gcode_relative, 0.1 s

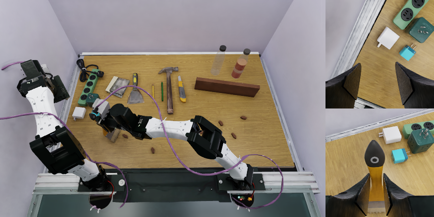R 239 317 137, 33 90 -28, 94 -35 0, 20. L 316 491 193, 48 28 -83, 51 -86 0, 57. Camera -163 35 942, 50 0 -87, -1 -100 0

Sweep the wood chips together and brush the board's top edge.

T1 G91 G1 X-6.6 Y-16.1 Z-1.5 A-0.1 B0.1 C0.6 S0.0
T2 G91 G1 X0.0 Y0.0 Z0.0 A0.0 B0.0 C0.0 S56.5
